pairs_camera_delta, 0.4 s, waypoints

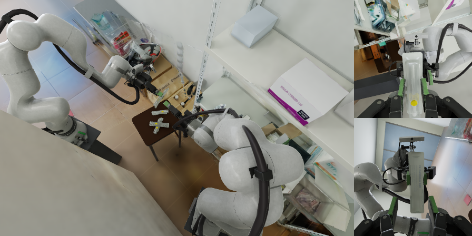R -53 -73 1030, -72 -66 23, 16 17 97, 54. L -89 -129 1055, 81 56 -19, -12 -15 -98, 29. Camera 1938, 0 -37 -93

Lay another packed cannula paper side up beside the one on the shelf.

R: position x=-2 y=+3 z=-3 rotation rx=+0.8 ry=+0.0 rz=-0.2 grip=-1 | L: position x=+0 y=-6 z=-12 rotation rx=+0.1 ry=+1.9 rz=-1.8 grip=-29
